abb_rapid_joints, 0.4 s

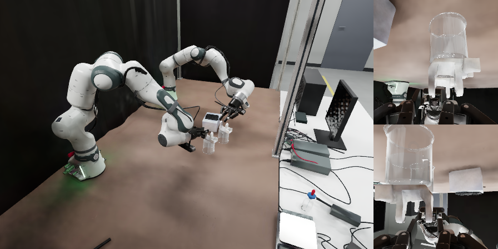R joints 9 27 19 -125 129 132 16, 541 -101 151, 39 89 -25, -92 40 0, 34. L joints 3 60 -37 -70 -31 115 -70, 617 78 151, -35 -80 -49, 92 -40 0, 34. Camera 838 -1166 854, -31 80 -52, 93 37 0
T_ROB_R: MoveAbsJ [9.1,26.8,19.2,-124.8,128.6,132.0,15.6], vmax, fine, tool0;
T_ROB_R: g_MoveTo 33.8;
T_ROB_L: MoveAbsJ [2.7,60.4,-37.3,-70.2,-31.1,114.7,-70.3], vmax, fine, tool0;
T_ROB_L: g_MoveTo 34.0;

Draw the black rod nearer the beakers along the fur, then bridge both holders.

T_ROB_R: MoveAbsJ [4.4,16.7,17.2,-132.7,118.9,132.3,24.3], vmax, fine, tool0;
T_ROB_R: g_MoveTo 37.1;
T_ROB_L: MoveAbsJ [7.2,51.9,-35.8,-76.9,-31.0,118.3,-74.4], vmax, fine, tool0;
T_ROB_L: g_MoveTo 36.4;
